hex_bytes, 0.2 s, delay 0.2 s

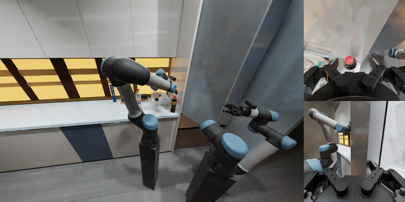R 589 406 615, -92 0 38, 38 0 92, 85. L 241 381 885, 61 76 22, 35 -1 -94, 85. Camera 666, 0 49 87, 100 0 0

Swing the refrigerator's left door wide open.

7FE76D844800800800014800800800800800800016
